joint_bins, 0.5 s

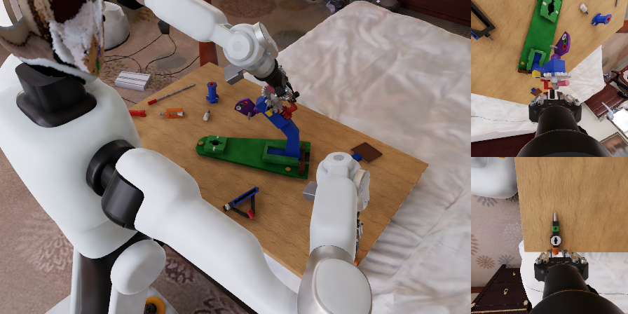R joints -13 11 -32 108 -23 -23 -78, 397 -465 119, 13 -26 -96, 99 14 9, 34. L joints -62 -83 86 -92 34 -34 52, 589 -96 347, 65 -8 -76, 52 77 36, 31. Camera -198 -616 1003, 52 49 -70, 69 -72 0

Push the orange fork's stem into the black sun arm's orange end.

143 127 109 127 132 127 133 85 128 128 128 128 128 128 128 80
